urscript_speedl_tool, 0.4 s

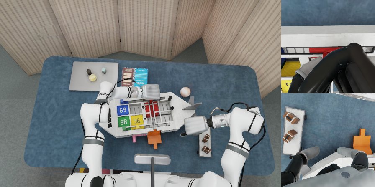R 258 1137 269, -7 98 -18, -99 -9 -12, 34, tips 3 96 124, -7 127 147, -14 80 85, -30 80 74, -46 82 67. L 69 1186 474, 3 99 -16, 99 -2 12, 17, tips 7 98 118, 27 115 142, 22 86 74, 40 82 70, 57 84 61. Camera 1337, 1 92 40, 100 -1 0

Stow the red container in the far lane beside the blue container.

speedl(in_tool([0.000, 0.000, 0.000, 0.00, 0.00, 0.00]), a=5) # right
rq_move(151) # right
set_thumb([0.000, 0.000, 0.000]) # right
set_index([0.000, 0.000, 0.000]) # right
set_middle([0.000, 0.000, 0.000]) # right
set_ring([0.000, 0.000, 0.000]) # right
set_little([0.000, 0.000, 0.000]) # right
speedl(in_tool([0.023, 0.000, -0.004, 0.00, 0.00, 0.00]), a=5) # left
rq_move(255) # left
set_thumb([0.000, 0.000, 0.000]) # left
set_index([0.000, 0.000, 0.000]) # left
set_middle([0.000, 0.000, 0.000]) # left
set_ring([0.000, 0.000, 0.000]) # left
set_little([0.000, 0.000, 0.000]) # left
